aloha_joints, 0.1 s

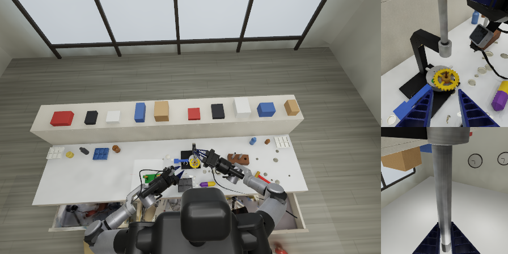R joints -41 -51 64 -83 -33 -47 111, 443 -28 276, 48 86 17, -87 48 -1, 14. L joints -5 57 -32 -130 34 21 82, 361 65 189, 61 -70 -37, -76 -65 0, 34. Camera 31 19 1317, 49 -2 -87, -5 -100 0
[-0.086, 0.993, -0.554, -2.262, 0.593, 0.373, 1.438, 0.33, -0.713, -0.896, 1.124, -1.451, -0.583, -0.821, 1.929, 0.14]

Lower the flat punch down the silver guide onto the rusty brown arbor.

[-0.086, 0.993, -0.554, -2.262, 0.593, 0.373, 1.438, 0.33, -0.707, -0.831, 1.165, -1.322, -0.556, -0.876, 1.934, 0.00]
